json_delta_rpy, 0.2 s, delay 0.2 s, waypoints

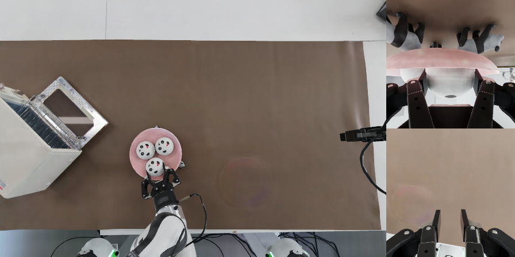R 486 -433 309, -1 15 -99, 7 -99 -15, 29. L 385 135 84, 77 35 -53, -41 91 1, 60. Camera 448 -7 879, 11 0 -99, 0 -100 0

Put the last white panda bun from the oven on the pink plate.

{"right": {"position": {"x": -0.2, "y": -0.2, "z": -0.7}, "rotation": {"roll": 0.4, "pitch": 0.1, "yaw": -0.1}}, "left": {"position": {"x": 6.2, "y": -7.9, "z": -3.7}, "rotation": {"roll": -0.5, "pitch": -0.3, "yaw": 0.3}, "grip": 0.22}}
